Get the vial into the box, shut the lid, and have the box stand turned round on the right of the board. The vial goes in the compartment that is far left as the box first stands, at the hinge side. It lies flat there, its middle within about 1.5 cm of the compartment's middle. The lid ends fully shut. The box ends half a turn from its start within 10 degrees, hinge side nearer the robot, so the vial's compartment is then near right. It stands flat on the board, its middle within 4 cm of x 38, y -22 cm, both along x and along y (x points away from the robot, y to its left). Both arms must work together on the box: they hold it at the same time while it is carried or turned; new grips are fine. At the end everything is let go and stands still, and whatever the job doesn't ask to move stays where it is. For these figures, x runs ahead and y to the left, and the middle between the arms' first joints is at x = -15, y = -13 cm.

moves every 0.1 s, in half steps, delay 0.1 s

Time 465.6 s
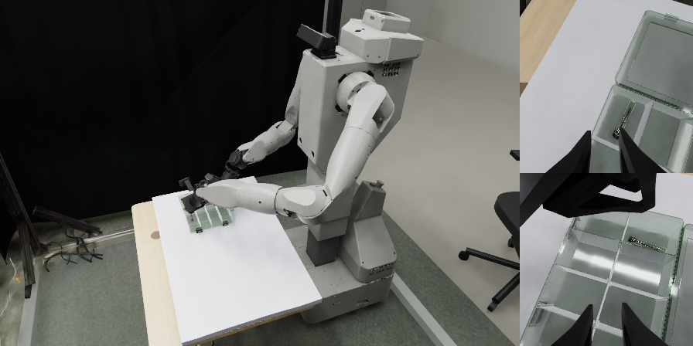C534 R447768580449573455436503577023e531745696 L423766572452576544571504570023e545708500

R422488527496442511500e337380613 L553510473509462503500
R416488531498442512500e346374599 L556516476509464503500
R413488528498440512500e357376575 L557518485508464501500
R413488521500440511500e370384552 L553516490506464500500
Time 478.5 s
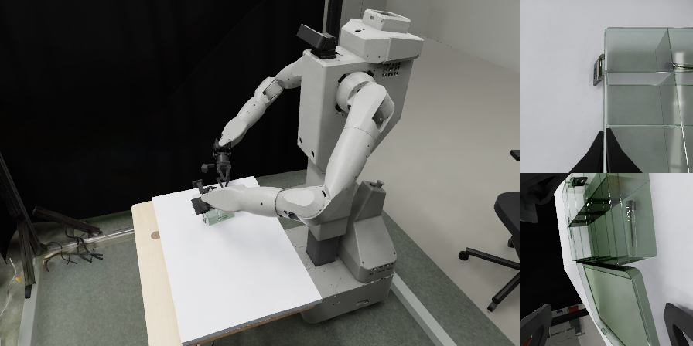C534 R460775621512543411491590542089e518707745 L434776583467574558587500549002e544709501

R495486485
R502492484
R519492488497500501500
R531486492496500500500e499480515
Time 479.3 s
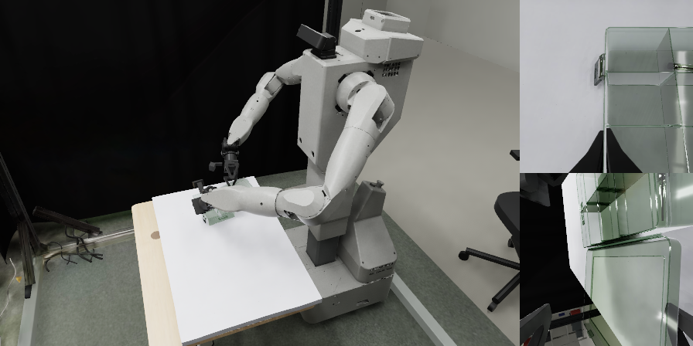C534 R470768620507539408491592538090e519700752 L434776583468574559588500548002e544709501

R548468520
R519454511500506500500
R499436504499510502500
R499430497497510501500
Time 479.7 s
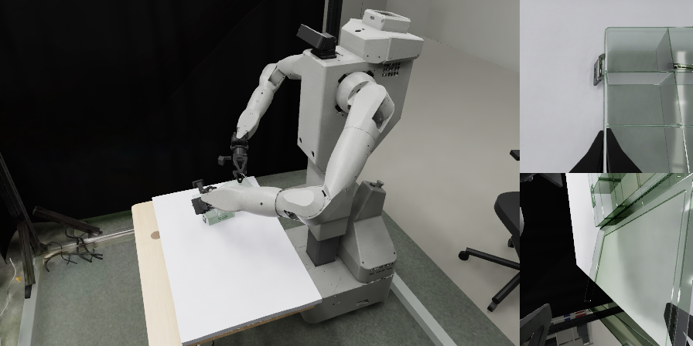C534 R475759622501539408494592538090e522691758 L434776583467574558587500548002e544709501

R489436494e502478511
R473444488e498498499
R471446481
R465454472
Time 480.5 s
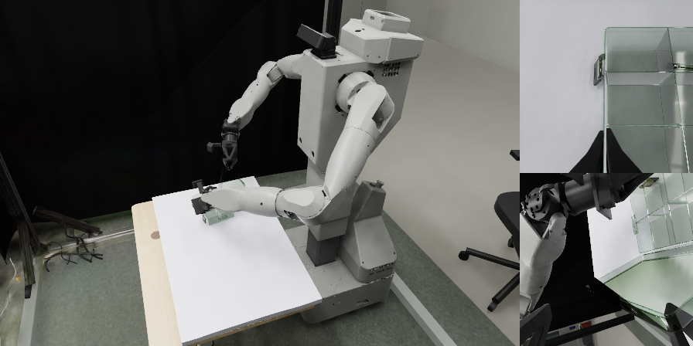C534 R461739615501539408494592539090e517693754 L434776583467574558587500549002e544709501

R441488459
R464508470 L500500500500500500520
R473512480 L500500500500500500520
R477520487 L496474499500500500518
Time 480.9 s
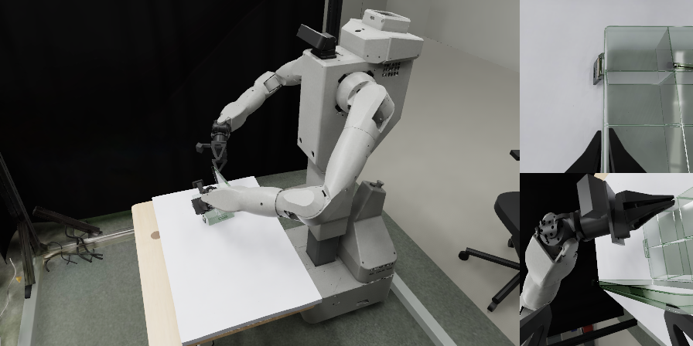C534 R452738609500537407495593537090e515703747 L434777583468575558587500549019e544708501

R479522488e501536473 L490440498501500503505
R475528482e500544464 L465436481501502503508
R474536478 L438442460502500505507
R469540480 L421452443500498506500
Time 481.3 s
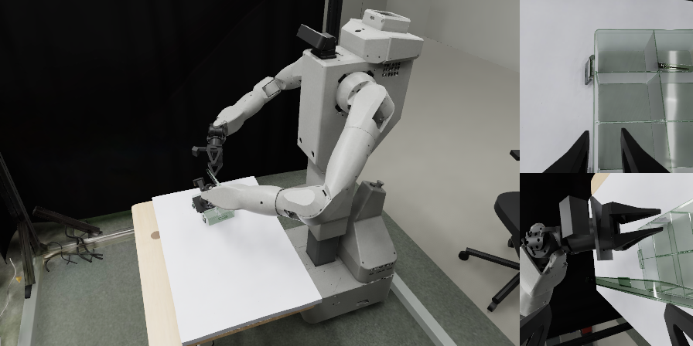C534 R447744607499538407495592538090e514709742 L432772580470576558588498548028e543706500

R478526485 L447464465
R478530485 L470464466500496504511
R476544483 L485462454501492503511
R475546487 L491468448502492501507e520496482
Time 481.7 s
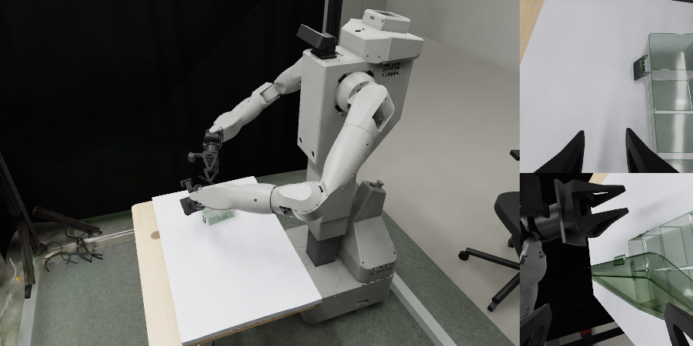C534 R442750604499538407494592538090e513714736 L425766573467575557586500550038e541703499

R485546484 L505466436499486502512e536498471
R486544486 L516462433501482503511
R486532491 L525476456502490501506
R492526493 L523474460500490500500
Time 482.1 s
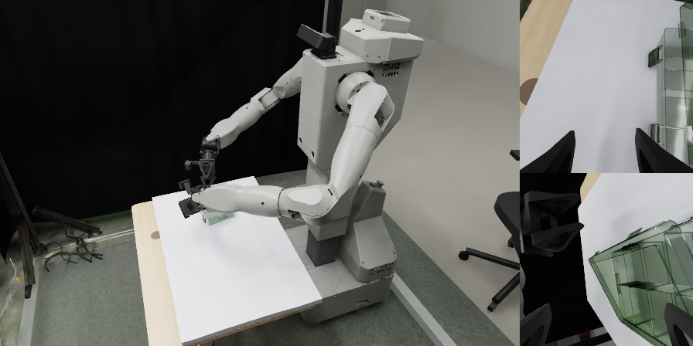C534 R438759602499538408495592538090e512718731 L427761560461575554581500559049e548702493

R496522494 L522458457499486502500
R497522497 L523444466503490503500
R499522497e491496497 L520446458501490503500
R503520497e490494498 L510468474500494500500
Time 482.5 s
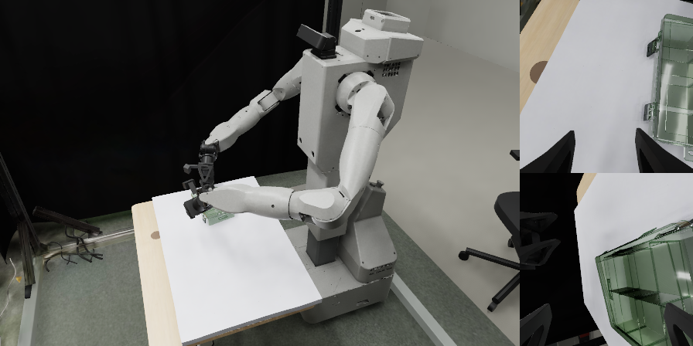C534 R438763601500537407495593537090e511720729 L431755553457575550576500565049e555700488

R498516499 L503482491
R493484508 L498488506
R494454511 L497488508
R495446513 L495488507
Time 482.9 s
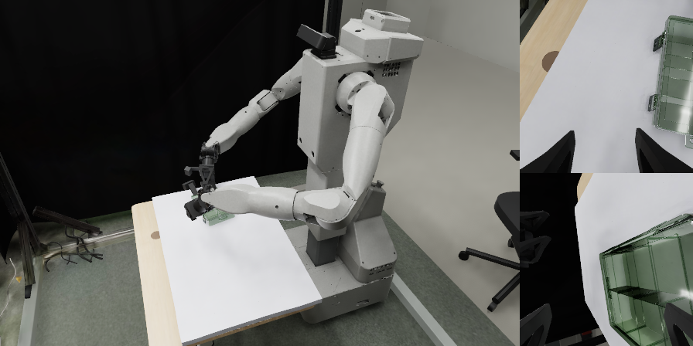C534 R439761601501538408496592538090e510718730 L432754550456576549575500566049e557699486

R489446519 L495488507
R489462524 L496488505
R494472523 L497492503
R494478521 L497496501
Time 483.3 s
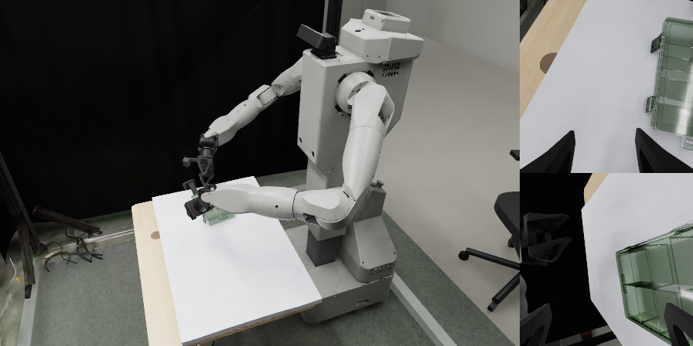C534 R437752604500537407495593537090e509714734 L432753551457575550575500566049e557699486

R496482516
R498486512
R498488510
R498486510
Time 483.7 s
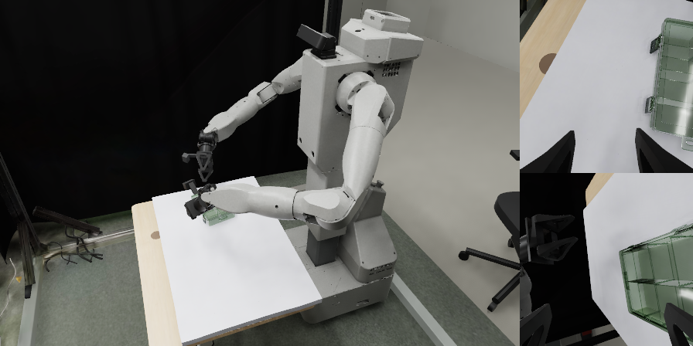C534 R436749607500537407495593537090e509711736 L432753551457575550575500566049e557699486

R496486511
R496488511
R497492508
R500496504
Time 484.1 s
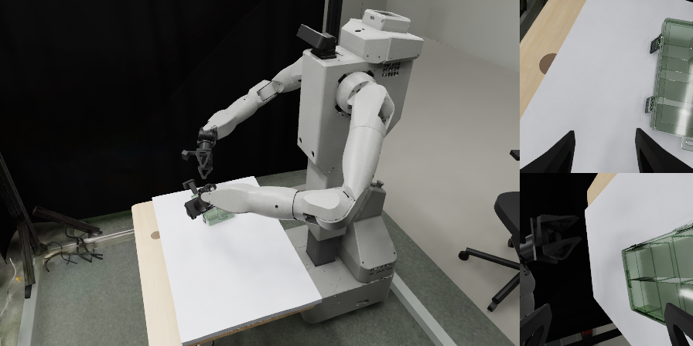C534 R436747609500538407495593538090e509710738 L432753551457575550575500566049e556699486

Re494492504 Le500490496
Le500490496
R497498501 L499498497
hold
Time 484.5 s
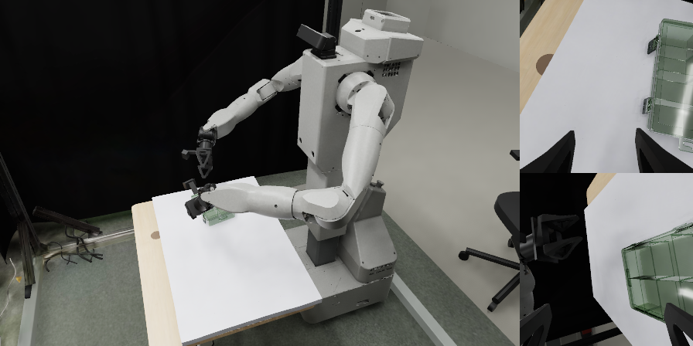C534 R436746609500538407495592538090e508709738 L432753552457575550576499565049e556698486

L501504496
L503504499
hold
hold
hold
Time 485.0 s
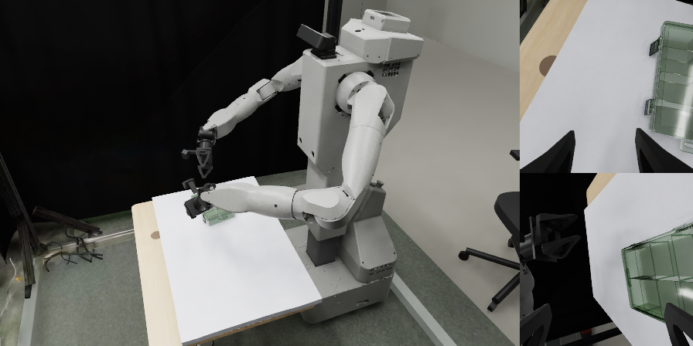C534 R436746609500538407495592538090e508708738 L432753552457575550575500566049e556698486

hold
hold
hold
hold
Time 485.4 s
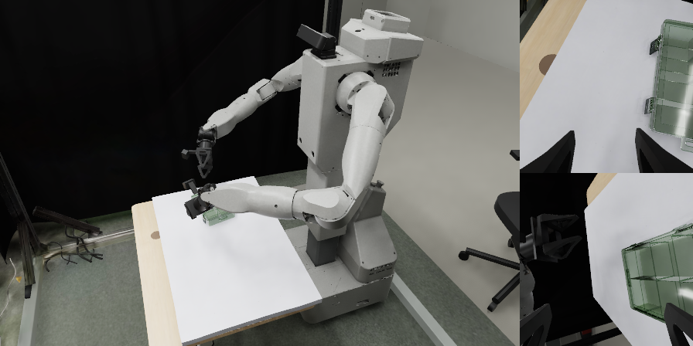C534 R436746609500538407495592538090e508708738 L432753552457575550575500566049e556698486

hold
hold
hold
hold
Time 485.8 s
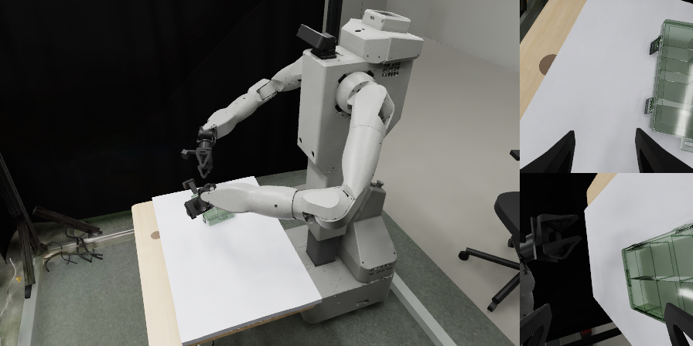C534 R436746609500538407495592538090e508708738 L432753552457575550575500566049e556698486

done
